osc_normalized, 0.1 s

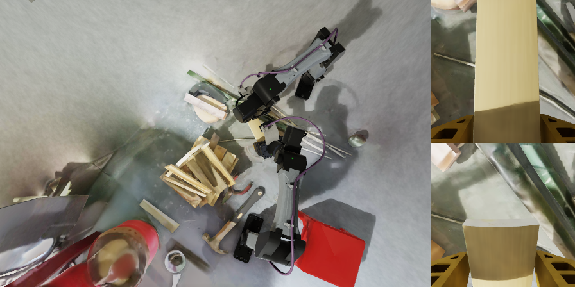R 200 -75 148, 4 3 -100, -69 -72 -5, 47. L 114 7 150, 41 -31 -86, -68 -73 -7, 45. Camera 233 219 1007, 6 -15 -99, -92 -39 0

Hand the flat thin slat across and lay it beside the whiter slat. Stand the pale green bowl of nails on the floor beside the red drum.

[0.006, -0.001, 0.000, 0.011, -0.002, -0.003, -0.71, -0.001, -0.002, 0.007, -0.007, -0.004, -0.003, 1.00]
